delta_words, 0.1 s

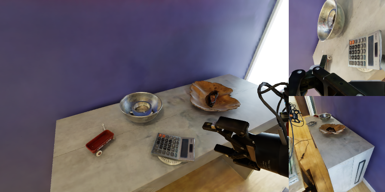R 179 309 271, -57 43 70, 51 85 -11, 88. Camera 446, -1 54 84, 100 1 0

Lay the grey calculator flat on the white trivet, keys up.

R right 5 up 3 away 1 cw 2 close 1
